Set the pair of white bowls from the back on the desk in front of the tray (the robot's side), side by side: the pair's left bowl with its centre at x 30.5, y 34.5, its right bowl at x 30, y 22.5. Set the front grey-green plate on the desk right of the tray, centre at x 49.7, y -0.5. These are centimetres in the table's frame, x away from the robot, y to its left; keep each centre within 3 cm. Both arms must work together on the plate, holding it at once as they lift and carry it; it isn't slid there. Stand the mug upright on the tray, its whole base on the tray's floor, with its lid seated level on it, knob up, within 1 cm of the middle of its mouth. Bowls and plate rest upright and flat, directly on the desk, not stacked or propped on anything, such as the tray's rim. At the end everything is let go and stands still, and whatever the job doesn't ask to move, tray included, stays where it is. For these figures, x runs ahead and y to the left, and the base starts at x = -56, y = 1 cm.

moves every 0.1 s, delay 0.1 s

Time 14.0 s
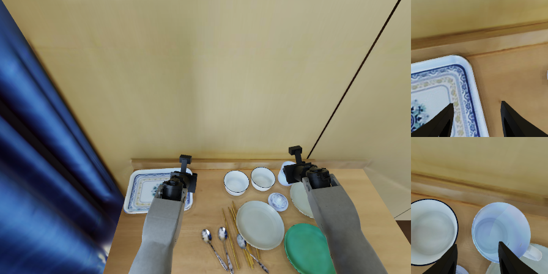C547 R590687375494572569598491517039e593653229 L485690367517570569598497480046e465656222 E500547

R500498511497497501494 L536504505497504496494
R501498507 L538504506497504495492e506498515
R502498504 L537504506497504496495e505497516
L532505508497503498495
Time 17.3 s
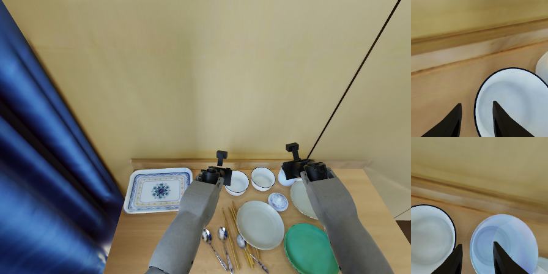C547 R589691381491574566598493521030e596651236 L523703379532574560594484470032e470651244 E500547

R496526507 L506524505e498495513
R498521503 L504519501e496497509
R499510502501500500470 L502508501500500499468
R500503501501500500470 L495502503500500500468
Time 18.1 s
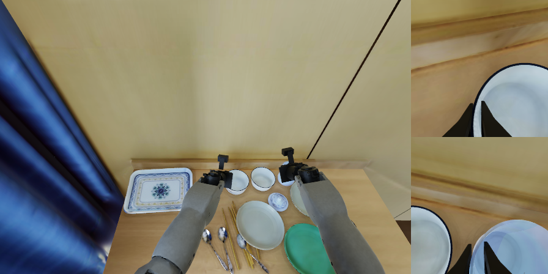C547 R589701383491574567598493520012e593650239 L525712381534574559593482469008e470649249 E500547

R498492500 L499495498
R499483499 L497490497
R499474500 L496484497
R501466503 L496481497
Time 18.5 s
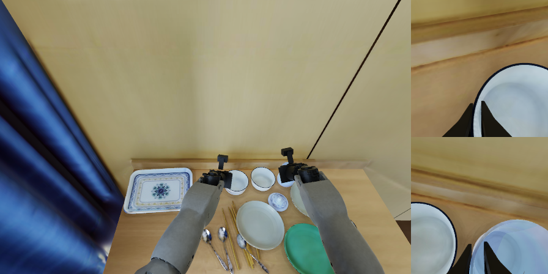C547 R587700382491576565598494520012e593650238 L524710380533574558594483469008e469649248 E500547

R503462504 L496479498
R505461504 L497478498e488502497
R505465503 L498480498e487501498
R503468502 L496482499
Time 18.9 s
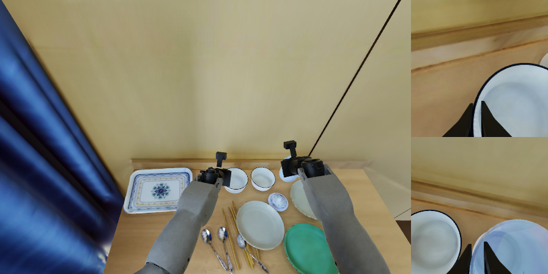C547 R587688382491575565598494520012e594650238 L522703378533574558594483469008e466650246 E500547

R501479503 L498488500
R501488504 L501494500
R502493503 L503498500
R502494503 L502498500
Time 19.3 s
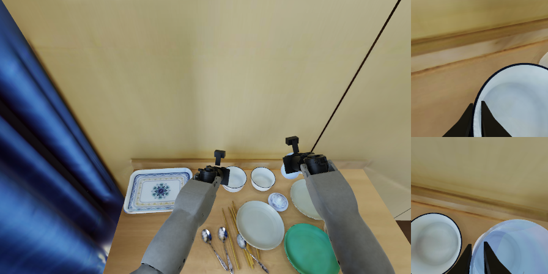C547 R587683382491575565598493520012e595650238 L521701378532574559594484469008e463651245 E500547

R502494503 L503497500
R502494503 L502497501
R501494503 L502498501
R500496502 L501498501
hold
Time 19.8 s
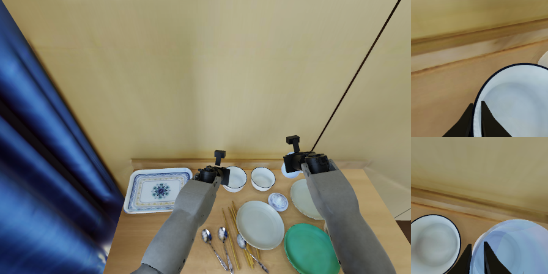C547 R588681382491575566598493520012e595650238 L521700378532574559594483469008e463651245 E500547

hold
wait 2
R489500499500498500490 L490500495500498500492
R477500497500496500490 L479500490500496500492
R466501496500495500490 L470503484500495501492
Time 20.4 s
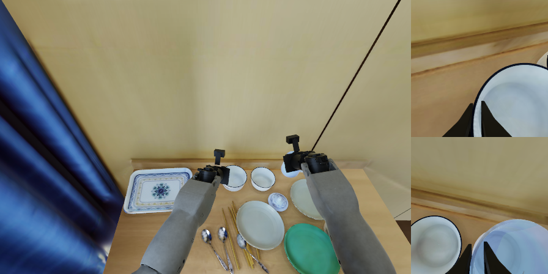C547 R586681382491574566597493521012e595650238 L520698378533573560594482471008e463651243 E500547

R463501496500495500490 L465509479499494502492
R462502495500495500490 L463511477498494502492
R463502495500495499490 L465508478498495501492e478505476
R465502495499495499490 L467505479499495500492e476504478
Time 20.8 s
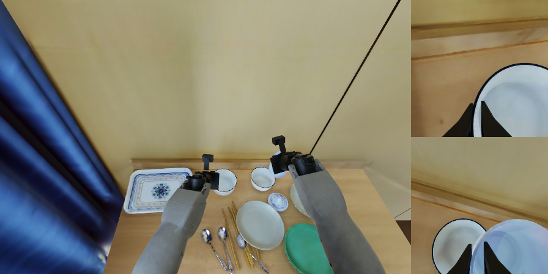C547 R571681381485574566596494529012e592651238 L507699371527574562596483479008e459654234 E500547

R466501496499496499490 L464502483500494501492
R466500497500496499490 L463504483500494501492
R465498498501495499490 L467506480499495501492
R464499497501495499490 L469506479499495501492
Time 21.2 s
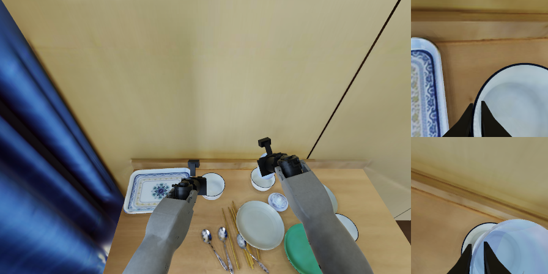C547 R558681379480574564593494535012e588651238 L494699365522573564598483487008e452655226 E500547

R465499497500495499490 L467505479499494501492e479500478
R464499497500495500490 L466505480499494501492e477499479
R465498498501495500490 L463504481500495502492
R465500498501495499490 L463504482500494502492
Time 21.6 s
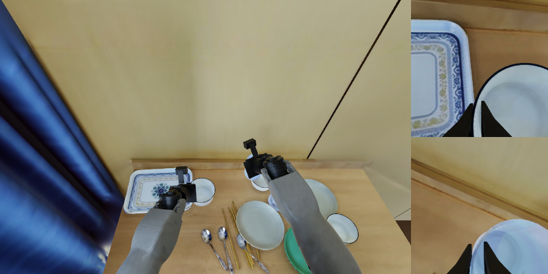C547 R543681377476574562591494542012e584652239 L482700358517574565598482495008e446655217 E500547

R465502497500495499490 L467505480499495501492
R464503497500495499490 L469505480499495500492e482497479
R463502497500495499490 L468504480500495501492e480496479
R464502498500496500490 L463504481500494502492
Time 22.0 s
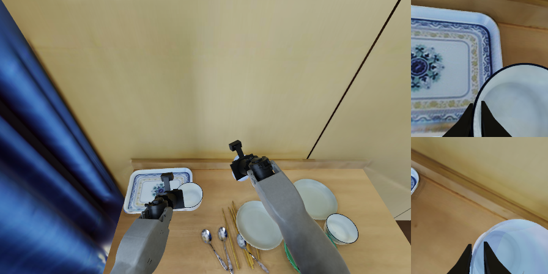C547 R529682376472574561587494549012e580652241 L470700351512574567598482503008e441654209 E500547

R464502498500496500490 L462504481499494502492
R464503498501495499490e489498507 L468504480499495501492
R463503497501495499490e489498508 L470504480499495500492e482494480
R465503498500495500490 L467504480499494501492e480493481
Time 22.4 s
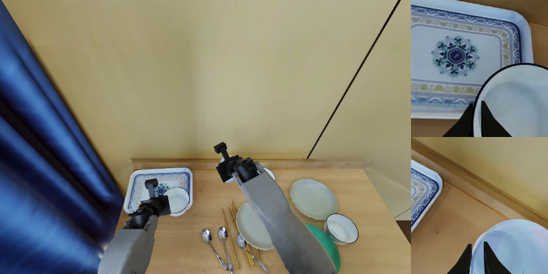C547 R515683374468574559584493555012e575651243 L456700345506574567598482511008e436653201 E500547

R464503498500495500490 L464503481499495502492
R463502498500495500490 L463502481500494502492
R462502497500495500490 L467504480500495501492
R461502497500495500490 L469505480499495501492
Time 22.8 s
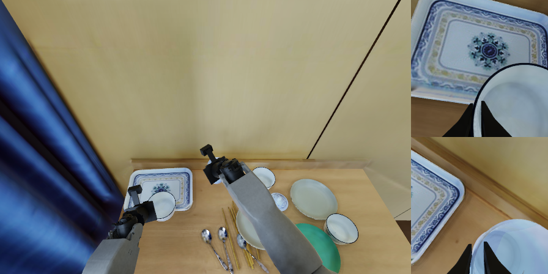C547 R502685373464574556580494560012e571650246 L442700339499573568597483520008e431650194 E500547

R462502497501495500490 L468505480499495501492
R462502498501495500490 L467503481499494501492
R463503497500495499490 L468503481499494501492
R463502497500495499490 L468502481499495501492e487491484
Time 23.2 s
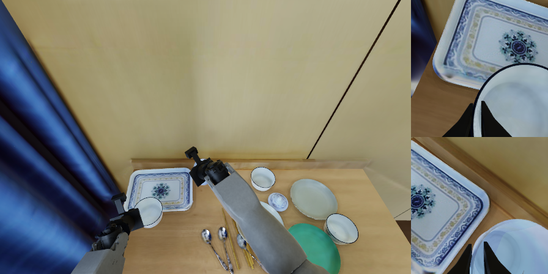C547 R488686371460574553575494566012e564649248 L429701332493574567595483528008e428648187 E500547

R462500498501495500490 L468503480499495501492e486490483
R461501498501495500490 L465503481499495501492
R462502497501495499490 L464503481499494501492
R461502496501494499490e485492514 L470510482499495501492
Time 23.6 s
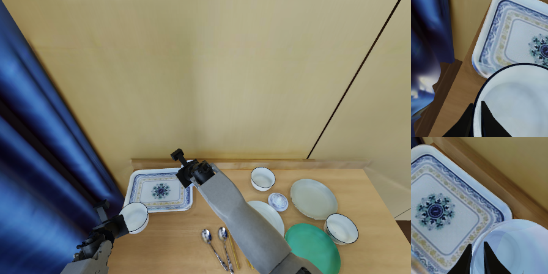C547 R474688370456574551571494570012e558647252 L416701325488574566592483536008e425646181 E500547

R461501497500494500490e486491515 L474516483500496501492
R463500499500495500490 L484524488
R464499500501496500490 L492528493
R461500496501495500490 L497522497
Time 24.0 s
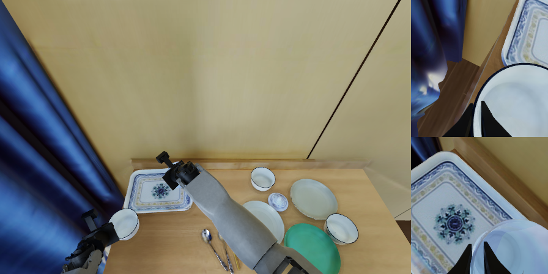C547 R460689369453574547565493575012e552644257 L408707320484573566590483541008e424644178 E500547

R459501494500495500490e481488514 L499514500
R459501495500495500490e482486517 L499505501500500501519
R462499499501495500490 L497503500499500501519
R466503501501496500490 L498503498498500501515
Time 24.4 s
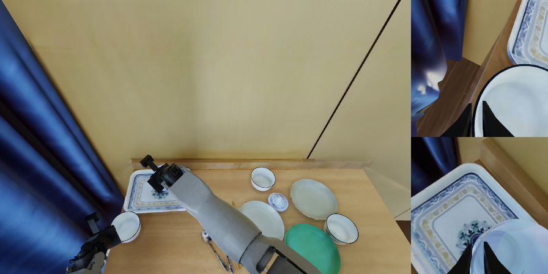C547 R446691366449575543559494580012e545639261 L408711320485573566590482540017e424645179 E500547

R466509498501495500490 L498504497
R477516496500497499490 L497494496
R489520496 L496484495
R497517499e499495508 L498474495
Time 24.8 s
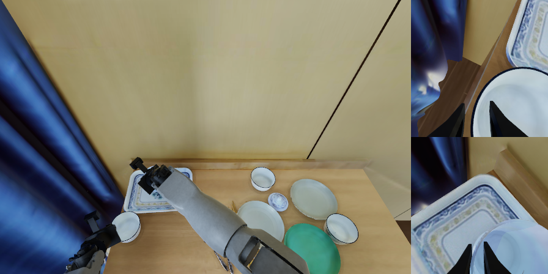C547 R436696366447574541556494583012e537634265 L408709321484573566590483540025e424645179 E500547

R499513500e503495509 L500473492
R501504503501499500518 L502477490
R503501505501500499518 L503479490
R500501500500500499515 L503490493
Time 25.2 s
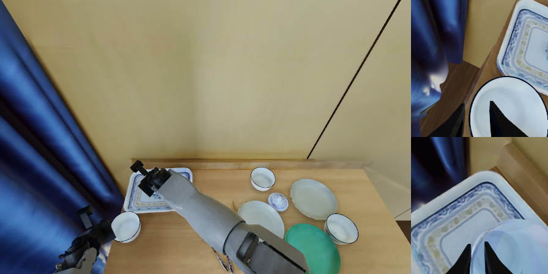C547 R435699366447574542556493583020e537633267 L408697320484573567590483540025e424643176 E500547

R501504498 L501499495
R500496495 L499505496
R499487493 L499505496
R500481495 L499505496
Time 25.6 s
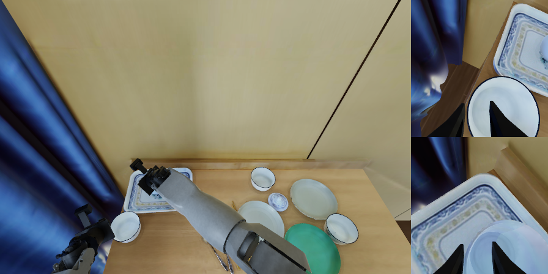C547 R435696366447574542555492583028e538633268 L408694319484572567590483540025e424643175 E500547

R504485497e516502506 L499505496
R508491497e518501508 L499504497
R509495500 L499502499
R509495503
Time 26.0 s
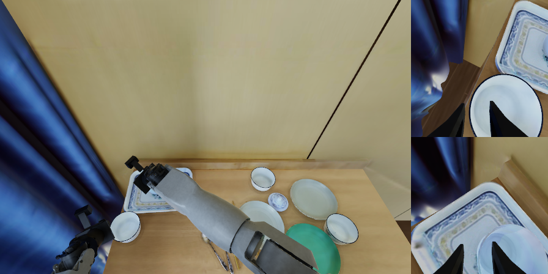C547 R434689364446573542555493583028e542634269 L408695319484573566590483540025e423643175 E500547

R505496499 Le493497499
R503496497 Le493497499
R503497497e510499506
R505497498e512498508
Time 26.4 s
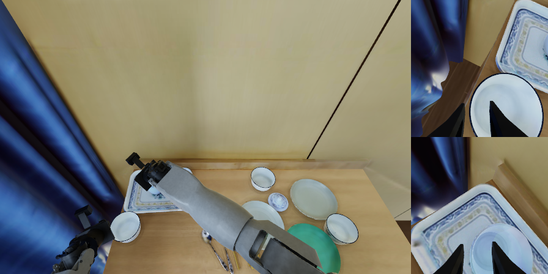C547 R435685364446573542555493583028e545634270 L408695318484574566590483540025e422642175 E500547

R509497501
R507498504
R503502500
R501504498
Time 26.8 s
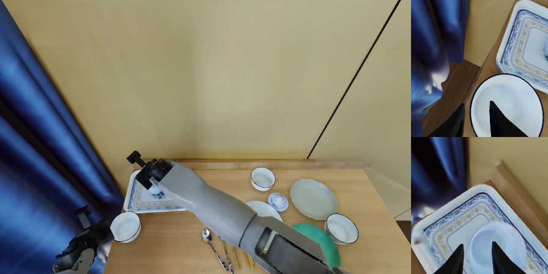C547 R437683365447573543556492583028e548633272 L408695318484574566590483540025e422642175 E500547

R501505498
R501505498
R501505498
R501504498
R501503499
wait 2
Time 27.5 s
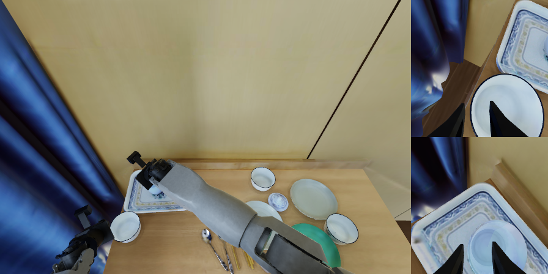C547 R437684365447574542556492583028e549634271 L408695318484574566590484540025e422642175 E500547

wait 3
R512501498500502500500 L512500504501502500500
R523502497500505501500 L523500509501504500500
R533506495499506501500 L532499513500505500500
R540511495499507500500 L531496517501505500500
R540510494499507500500e533514487 L532494519502505500500
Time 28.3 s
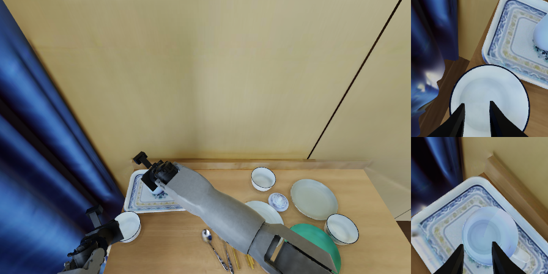C547 R445684364449573546561493579028e554638268 L417697320487574566592484536025e423643177 E500547

R538506494499506500500e532512488 L533495517501505500500
R537505495500506500500 L534496516500506500500
R538503498501507501500 L533496517501506500500
R536507492499506501500 L532495517501505500500
